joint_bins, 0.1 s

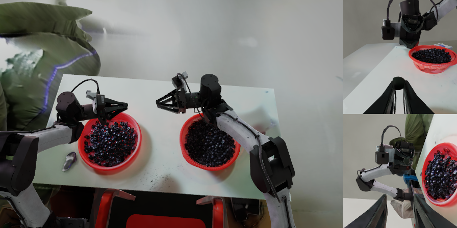R joints 31 138 106 22 -68 72, 431 45 209, -15 99 -6, 17 -3 -98, 36. L joints -7 115 56 54 68 7, 425 183 179, 27 -96 -3, -96 -27 -4, 14. Camera 58 -12 909, 43 2 -90, 7 -100 1

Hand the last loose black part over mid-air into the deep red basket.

129 130 129 130 129 132 97 127 129 129 130 128 127 17
